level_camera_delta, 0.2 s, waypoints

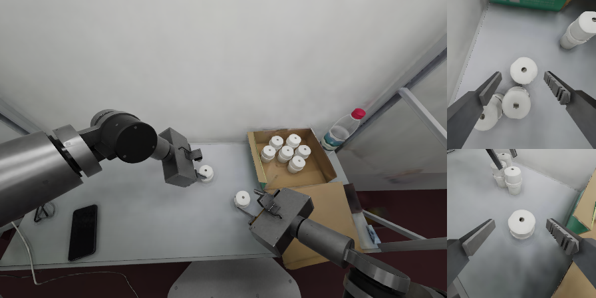R 95 497 139, -53 66 54, 71 0 70, 67. L -55 497 242, 47 87 15, 31 -1 -95, 59. Camera 584, 3 84 54, 100 -4 0

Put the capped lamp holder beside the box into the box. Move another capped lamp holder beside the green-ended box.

R489525510500501502499 L510526503500500498501
